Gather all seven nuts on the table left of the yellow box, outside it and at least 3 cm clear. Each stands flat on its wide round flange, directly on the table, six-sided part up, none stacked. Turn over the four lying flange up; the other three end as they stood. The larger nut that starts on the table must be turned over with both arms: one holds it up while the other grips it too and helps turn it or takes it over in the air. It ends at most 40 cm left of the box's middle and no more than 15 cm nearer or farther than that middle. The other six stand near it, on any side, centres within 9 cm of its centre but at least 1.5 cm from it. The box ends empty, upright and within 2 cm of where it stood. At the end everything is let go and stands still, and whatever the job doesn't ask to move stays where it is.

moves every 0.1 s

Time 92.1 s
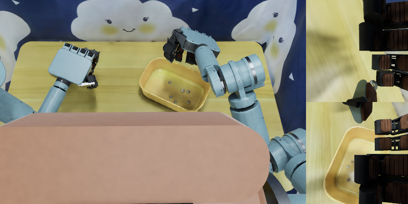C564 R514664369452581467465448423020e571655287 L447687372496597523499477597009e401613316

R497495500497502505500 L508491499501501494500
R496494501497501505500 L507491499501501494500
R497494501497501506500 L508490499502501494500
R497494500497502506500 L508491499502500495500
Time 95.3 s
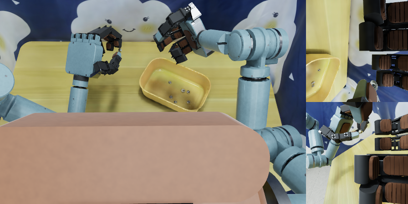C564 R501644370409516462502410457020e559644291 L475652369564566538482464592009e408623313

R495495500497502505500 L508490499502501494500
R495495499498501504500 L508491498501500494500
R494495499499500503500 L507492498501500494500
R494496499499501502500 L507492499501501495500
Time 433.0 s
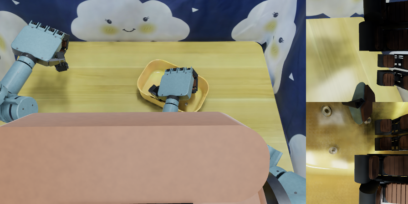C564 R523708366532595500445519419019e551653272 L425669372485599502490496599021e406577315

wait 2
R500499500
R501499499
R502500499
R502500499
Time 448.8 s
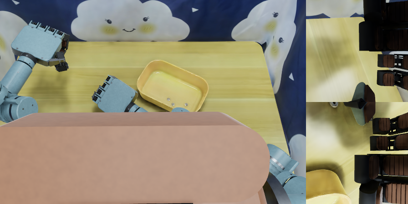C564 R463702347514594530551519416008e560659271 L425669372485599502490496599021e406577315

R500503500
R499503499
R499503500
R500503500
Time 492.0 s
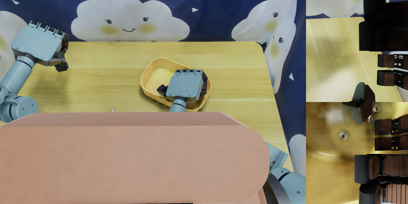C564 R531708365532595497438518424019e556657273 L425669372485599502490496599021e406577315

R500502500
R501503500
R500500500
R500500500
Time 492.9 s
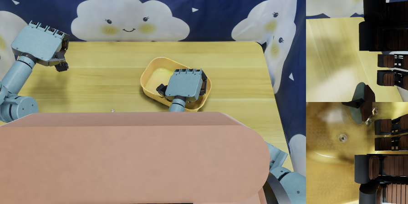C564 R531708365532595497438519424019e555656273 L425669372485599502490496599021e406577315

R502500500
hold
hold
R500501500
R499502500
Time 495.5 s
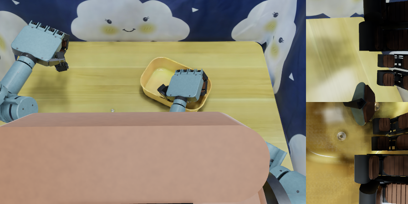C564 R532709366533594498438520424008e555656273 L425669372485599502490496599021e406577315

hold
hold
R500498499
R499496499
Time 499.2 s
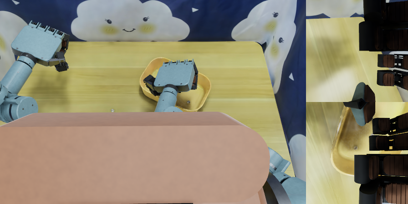C564 R518689356521596482440498420007e554656270 L425669372485599502490496599021e406577315

R492499496498498502500e503500506
R491498497498497501500
R489498495497495502500
R492499497499497502500
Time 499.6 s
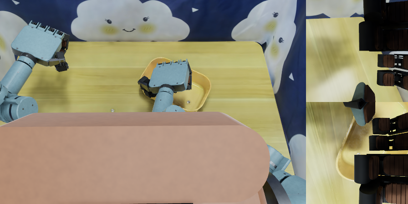C564 R512687354519596479445493417007e555656271 L425669372485599502490496599021e406577315

R493499497499497501500
R490499495498494501500
R489499496499493502500e508503504
R491500497499494502500e509503506
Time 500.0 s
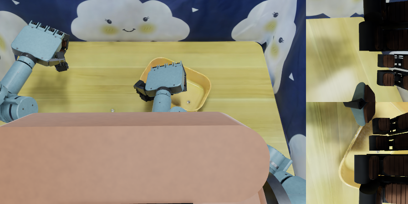C564 R508688351519596478452489413007e556657271 L425669372485599502490496599021e406577315

R496499499500497500500
R496499498500496500500
R492499497499494501500
R495499499500496501500
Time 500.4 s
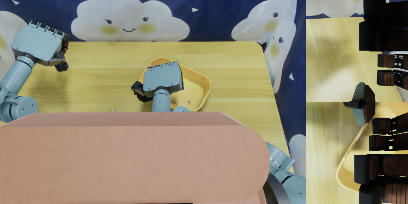C564 R506687351520596479458489410007e558658272 L425669372485599502490496599021e406577315

R496499499500496500500
R495500497500495500500
R495500498500496501500
R495500498500496500500e507501506
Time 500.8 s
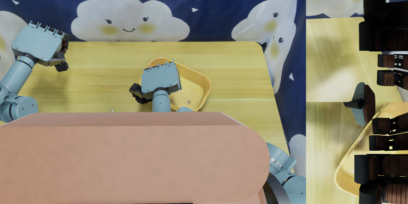C564 R503688349521596480465488407007e560659272 L425669372485599502490496599021e406577315

R495499498501496500500e507501506
R497499500501496500500
R497500499500497500500
R497499498500497500500
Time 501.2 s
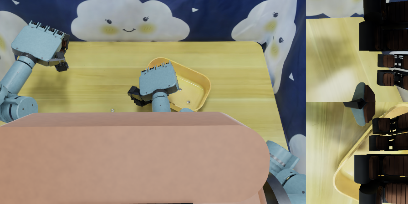C564 R501688349522596481470488405007e562660273 L425669372485599502490496599021e406577315

R497499499501497500500
R497500499501498500500
R497500499500498500500
R498500499500498501500
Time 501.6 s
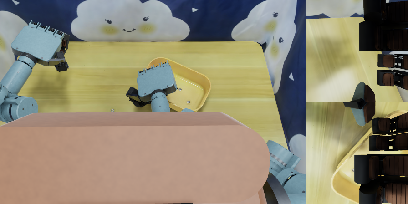C564 R500688348522596483473489404007e563660273 L425669372485599502490496599021e406577315

R498499499500498501500
hold
R499499500501498500500
R498500499
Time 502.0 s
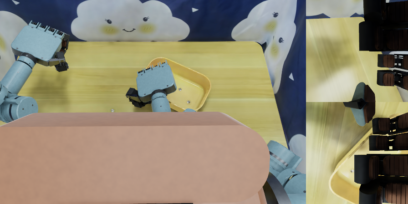C564 R499687348522596484476490403007e564661273 L425669372485599502490496599021e406577315

R498500499500499500500
R498499499500498500500
R498499499
R498500499501498500500
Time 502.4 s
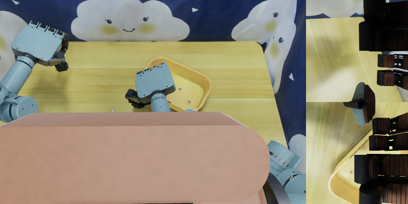C564 R498687348522596485478490403007e565661273 L425669372485599502490496599021e406577315

Re505500505
R499500500500498500500e504500505
hold
hold
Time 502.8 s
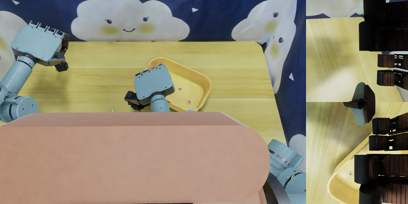C564 R498688347523596485481490402007e566661274 L425669372485599502490496599021e406577315

hold
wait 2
R496500498501497500500
R492500496501494500500
R491500495501493500500
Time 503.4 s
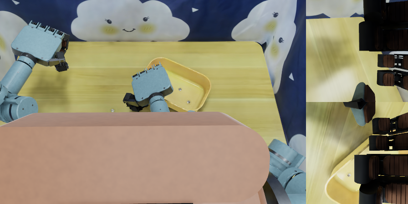C564 R495688346523597488486491401007e567661274 L425669372485599502490496599021e406577315

R492500496502493501500
R491501496502493501500
R491501495502493500500
R491500495502492500500
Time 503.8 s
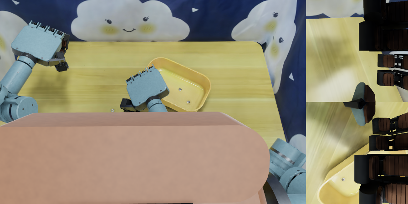C564 R491688344523597493498494400007e570662275 L425669372485599502490496599021e406577315

R491501495502492500500
R491501495502493501500
R490500494502493501500
R490501494503492500500
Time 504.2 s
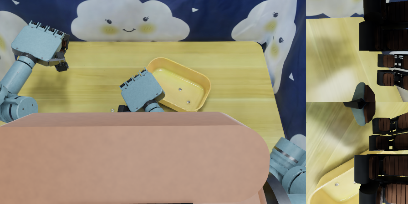C564 R487688341523597499510497401007e573663276 L425669372485599502490496599021e406577315

R489501494503492500500e503503495
R490501494503493500500e502503493
R489502493502493501500
R489502494502492501500
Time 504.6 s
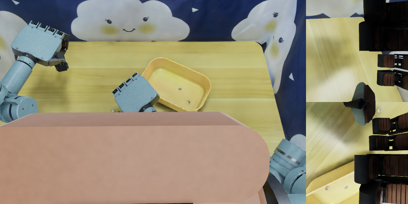C564 R482688338521597507522502402007e575664275 L425669372485599502490496599021e406577315

R489502494503492501500
R490503494503493500500e502503494
R490505494502493500500e500503493
R489506493502493501500
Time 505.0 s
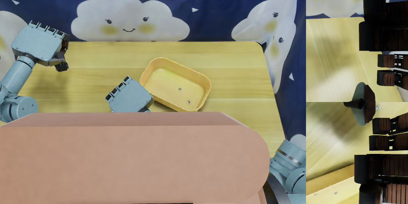C564 R477689336519597514533507406007e576664274 L425669372485599502490496599021e406577315

R490505493503493501500
R490506493502494500500
R490506494502494500500
R490506494503493501500
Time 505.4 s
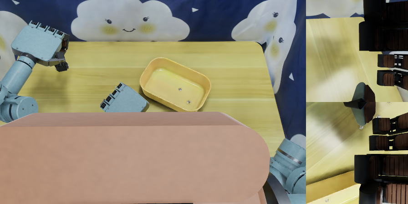C564 R472692332517597519543510410007e577665275 L425669372485599502490496599021e406577315

R491507494503494500500e499502493
R491507495503494500500e497502492
R491508494501495501500
R492509494502495500500
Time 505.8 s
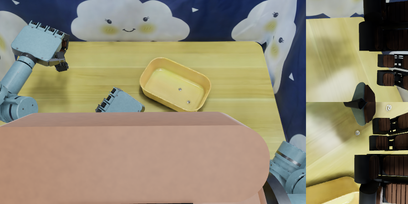C564 R469695330515596525550514415007e577665273 L425669372485599502490496599021e406577315

R492508495502495500500
R496505497501497500500
R496505497501497500500
R495507497501496500500
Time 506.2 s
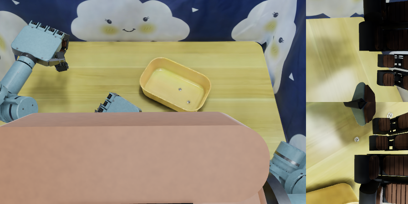C564 R467698328513595527554516418007e576665273 L425669372485599502490496599021e406577315

R496505498
R496504498501498500500e496501495
R495505497502497500500
R496506497
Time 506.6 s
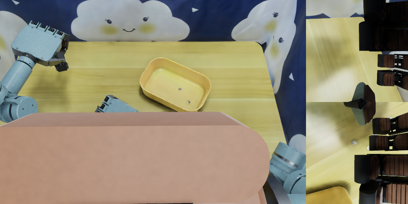C564 R465700328512595530558518421007e575665272 L425669372485599502490496599021e406577315

R498503498
R498503498500499500500
R498505499
R498505499501498500500
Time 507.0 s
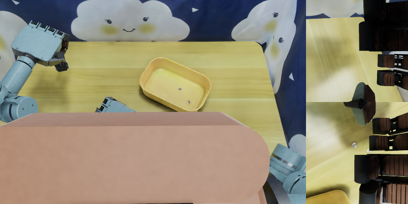C564 R464702327511595531560518422007e574665271 L425669372485599502490496599021e406577315

R499503499
R500503500
R500504500
R500503500
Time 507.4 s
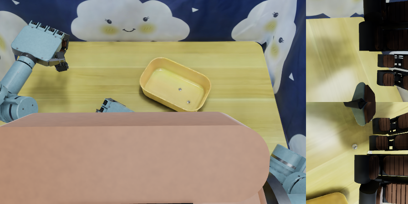C564 R463703327511594531560519422007e574665271 L425669372485599502490496599021e406577315

R500503499
R500502500
R499502500
R499502500
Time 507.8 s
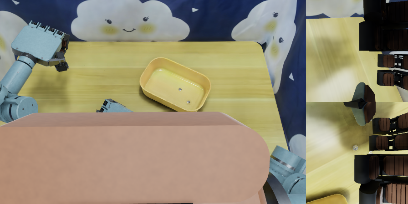C564 R463704327511594531560518422007e573665270 L425669372485599502490496599021e406577315

R500503500
R500503500
R500502500
R500502500
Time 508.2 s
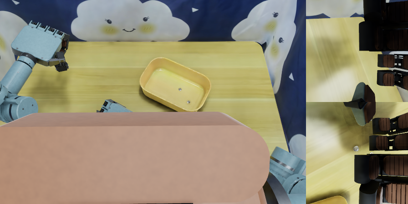C564 R463705327511594531560518422007e572665270 L425669372485599502490496599021e406577315

R500502500
R500502499
R500502500
R500502500
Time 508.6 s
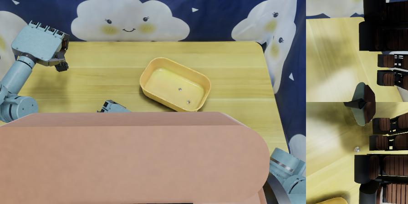C564 R463706327511594531560518422007e572665269 L425669372485599502490496599021e406577315

R500502500
R500502500
hold
hold
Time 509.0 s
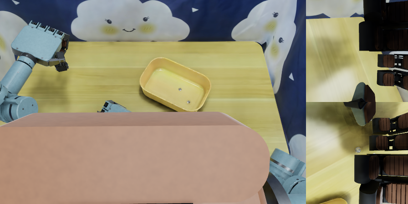C564 R463707327511594531560518422007e572665268 L425669372485599502490496599021e406577315

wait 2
R500501500
R500502500
R500503500
R500503500
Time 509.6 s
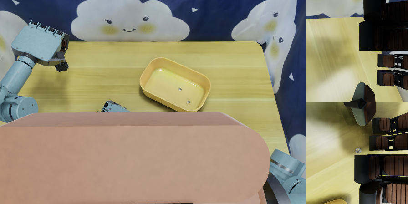C564 R463708327511594531560519422007e571665268 L425669372485599502490496599021e406577315

R500502499
hold
R500502500
R500503500
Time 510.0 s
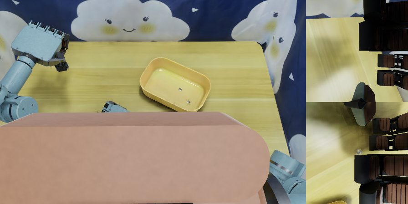C564 R463708327511594531560519422007e571665267 L425669372485599502490496599021e406577315

hold
R500501500
R500502501
hold
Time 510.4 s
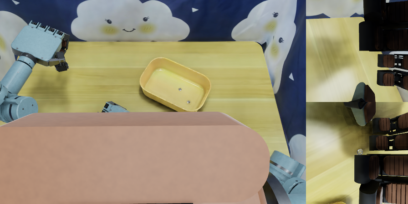C564 R463709327511594531560519422007e570665267 L425669372485599502490496599021e406577315

R500502500
R500502499
hold
R500502500
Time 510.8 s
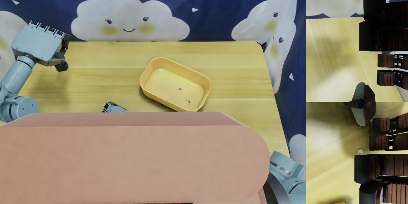C564 R463710327511594531560519422007e570665267 L425669372485599502490496599021e406577315

R500503500
R500500500
R500500500
hold
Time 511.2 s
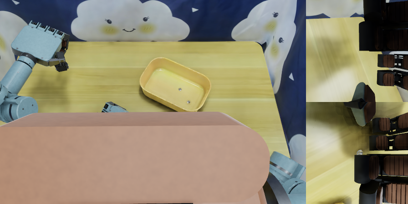C564 R463710327511594531560519423007e570665267 L425669372485599502490496599021e406577315

hold
R500500500500500500510
R500498500500500500510
hold
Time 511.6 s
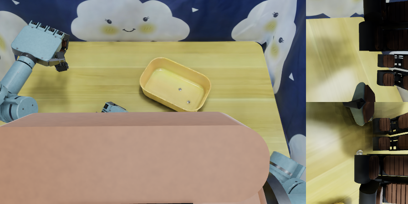C564 R463709327511594531560519422012e570665267 L425669372485599502490496599021e406577315

hold
R500498500
R500495500
R500490500500500500508
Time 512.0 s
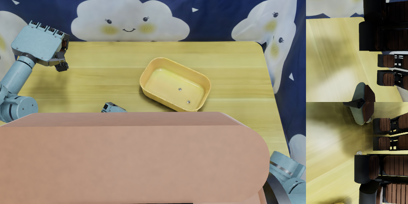C564 R463708326511595530560518422015e571665268 L425669372485599502490496599021e406577315

R500486500500500500508
R500477501
R500468501
R500465501
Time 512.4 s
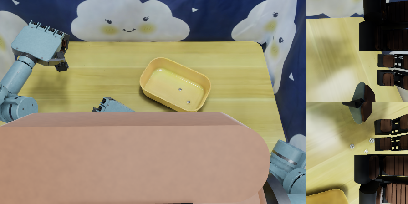C564 R463697326511595530560517422020e575664275 L425669372485599502490496599021e406577315

R500465501
R500480501
R500495501
hold
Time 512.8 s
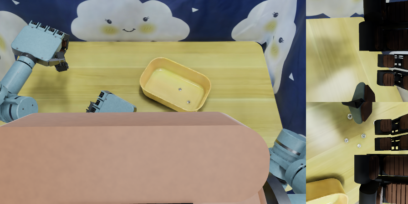C564 R463690326510595531560519423020e577662280 L425669372485599502490496599021e406577315

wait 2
R506491513499508499500
R513482527497515497500
R510473532495516497500
R504466535495516496500e470485509
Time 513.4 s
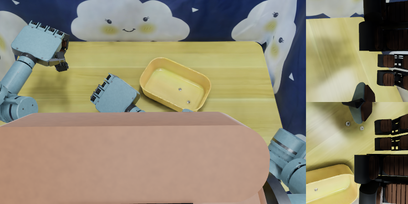C564 R468682338522595522543511410020e571660281 L425669372485599502490496599021e406577315

R506469534496516496500
R510474532496516498500
R509484522497512499500
R506492512499507499500
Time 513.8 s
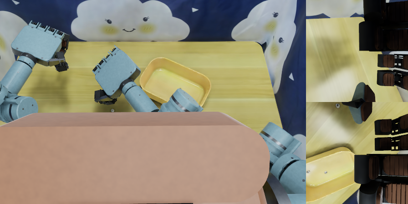C564 R471673350529595513525506403020e561654283 L425669372485599502490496599021e406577315

R506495509500506499500
R506494510500506499500
R506494510499506499500e494492507
R506495509499505499500e496493507
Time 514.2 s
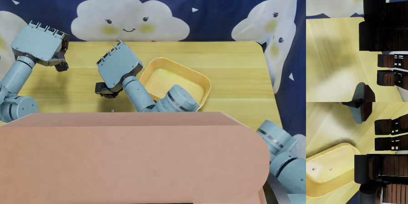C564 R474671354531595508515504401020e558652284 L425669372485599502490496599021e406577315

R508496509500505498500
R509498508500506499500
R510499508500506500500
R510499508500506499500
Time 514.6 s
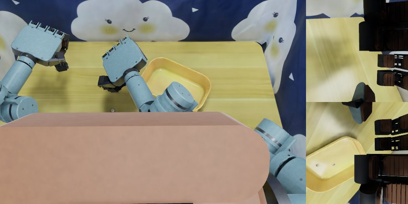C564 R479670358534594505506503400020e556650284 L425669372485599502490496599021e406577315

R510498509500507499500
R508498507501505500500
R509501505501504499500
R511502505500506499500
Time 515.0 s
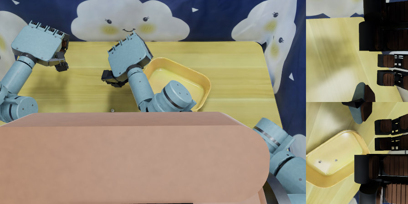C564 R483670361535594503497505400020e555650284 L425669372485599502490496599021e406577315

R511502505501506500500
R512502505501505500500
R513503506501506499500
R512503506501506500500
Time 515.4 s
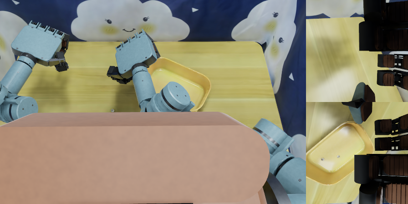C564 R488670364535594502488506401020e554650283 L425669372485599502490496599021e406577315

R506501503500503500500
R507502502501503500500
R512504502501505500500
R513505502501505499500e504502502
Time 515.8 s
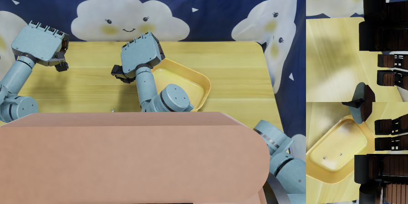C564 R492672365535594500481507402020e555650283 L425669372485599502490496599021e406577315

R512505502501505500500e505502503
R513505502501505500500
R513504503502505500500
R511505503502504500500
